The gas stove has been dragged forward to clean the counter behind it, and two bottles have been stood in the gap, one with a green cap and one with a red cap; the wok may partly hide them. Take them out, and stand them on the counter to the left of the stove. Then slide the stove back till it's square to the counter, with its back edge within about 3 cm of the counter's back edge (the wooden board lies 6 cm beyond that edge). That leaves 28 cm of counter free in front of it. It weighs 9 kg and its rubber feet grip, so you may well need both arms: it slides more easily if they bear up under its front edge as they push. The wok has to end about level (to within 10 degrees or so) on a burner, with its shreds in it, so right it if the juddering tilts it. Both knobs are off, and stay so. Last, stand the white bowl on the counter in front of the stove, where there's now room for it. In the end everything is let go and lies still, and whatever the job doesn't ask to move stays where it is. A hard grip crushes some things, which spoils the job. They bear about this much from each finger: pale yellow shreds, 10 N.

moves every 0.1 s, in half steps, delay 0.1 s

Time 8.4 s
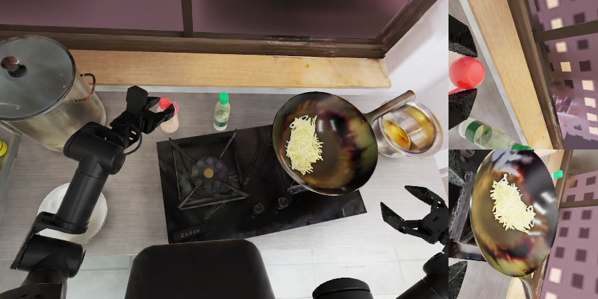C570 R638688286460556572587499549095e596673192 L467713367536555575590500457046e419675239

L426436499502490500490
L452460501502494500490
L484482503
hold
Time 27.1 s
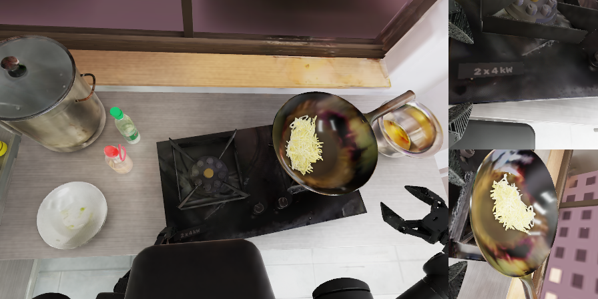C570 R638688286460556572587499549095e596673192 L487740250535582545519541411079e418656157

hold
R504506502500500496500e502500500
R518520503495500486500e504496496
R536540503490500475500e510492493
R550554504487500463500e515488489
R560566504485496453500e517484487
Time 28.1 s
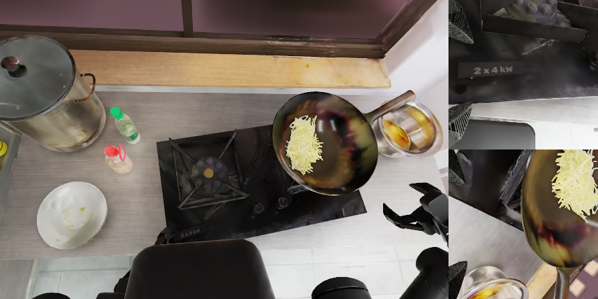C570 R657707288494579561572461558095e601668189 L487740250534583545519541411079e418656157

R518578501482458445500e525474484
R498584496482452451500e525472484
R479586489481448459500e523472486
R462588477482446467500e521474488
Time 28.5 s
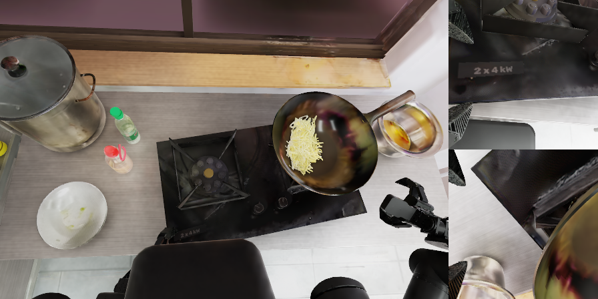C570 R660722289509585552531448579095e606663186 L487740250534583545519541411079e418656157

R454586467482448477500e519476489
R449582458483454485500e517478491
R455568457485462491500e514482493
R463552461488470495500e510488495
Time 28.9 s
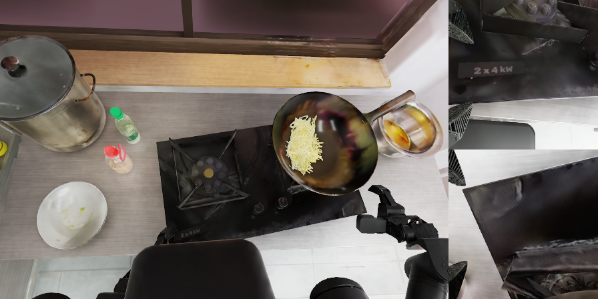C570 R651738283505589546492455589095e609659184 L487740250534583545519541411079e418656157

R478532473492482497500e506492498
R491512489496494498500e504496500
R498504496
hold
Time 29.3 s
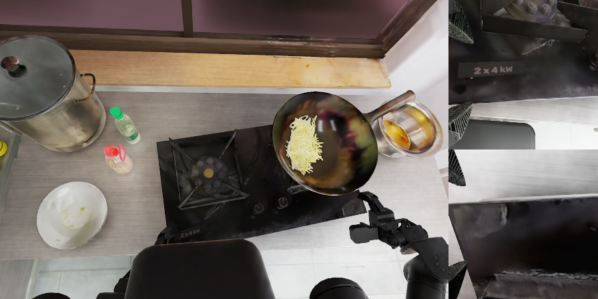C570 R647744279502591542482459589095e610657183 L487740250534583545519541411079e418656157

hold
hold
R500506502500500500485 L506508500
R498510506500500500485 L512516499
R500512506500500500487 L516516499
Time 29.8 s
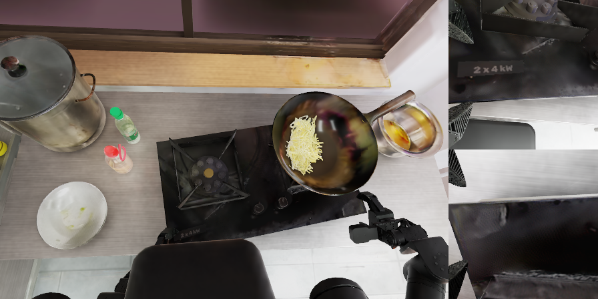C570 R647745279502591542482459590090e610657183 L488741249534583545518541411079e419657157

R501510508500500500494 L514514501
R501510508 L514514501
R501508508 L512514501
R500508506 L512510501
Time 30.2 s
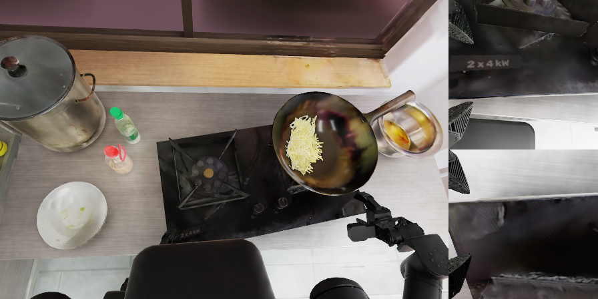C570 R647747280502591541482460590080e610658185 L490744249534583545519541410079e421659157

R500506506 L508508505
R500506506 L508508505
R500506506 L506508506
R500506506 L506508506
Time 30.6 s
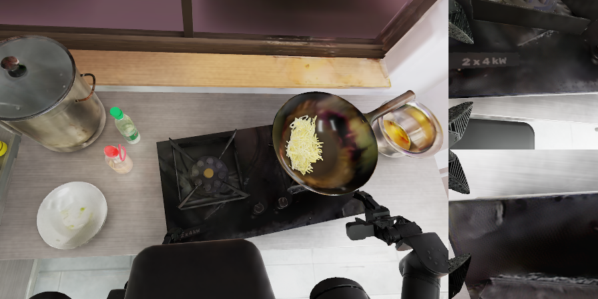C570 R647748281502591542482460590080e610659186 L492746250534583545518541411079e423660158

R500506506 L506508506
R502504506 L506506506
R502502504 L506502504
R500502504 L504502504
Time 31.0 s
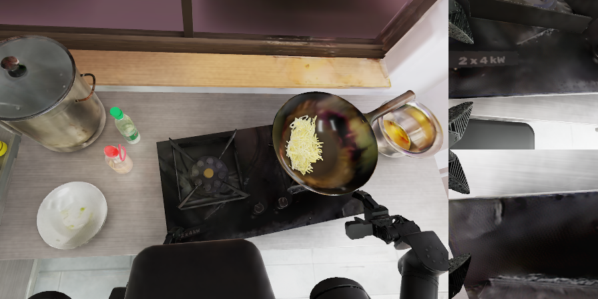C570 R647749282502591542482460590080e611659187 L492748250534583545518541411079e424662159

R500504504 L504506504
R500506504 L504506506
R502506504 L505506508
R500504504 L505506508
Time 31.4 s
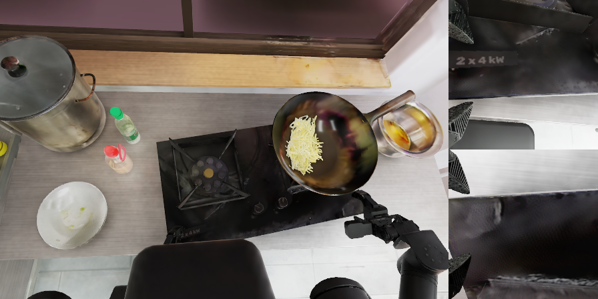C570 R647750282502591542482460590080e611659188 L493749251534583545518541411079e424663159

R500504506 L504506506
R500504506 L504506506
R502504504 L504504506
L504500504
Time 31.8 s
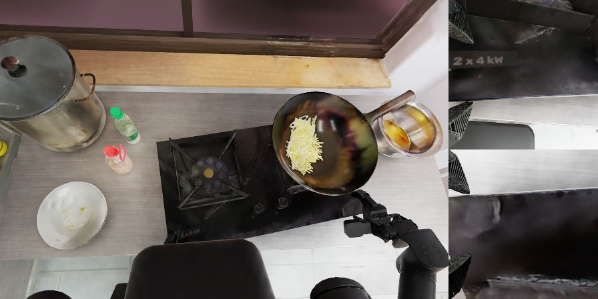C570 R647751283502591542482460590080e611660188 L493751252534583545518541411079e425664160

hold
hold
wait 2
R497494512502498500500 L499496510502500502500
R496492522504498500500 L496494522
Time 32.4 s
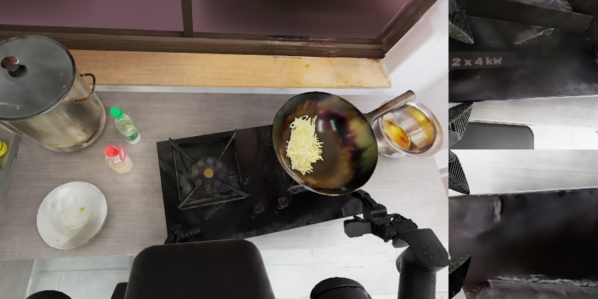C570 R647751283502591542482459590080e611660189 L494750253534583545518541411079e426664161

R496492526 L496496526504498500500
R494486532508498501500 L492490535508496499500
R495476540510498501500 L489482541510496501500
R495472542512498501500 L487478545512496501500
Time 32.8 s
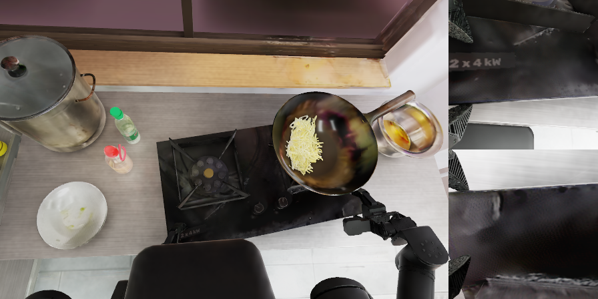C570 R647752285502591541481460590083e611660190 L494751254534583544518540410082e426665161

R494466551514498501500 L488476553514494501500
R492458561516496501500 L486472563516494501500
R493452565518496501506 L485468569518494501500
R491450565518498501500 L481464568518494501500
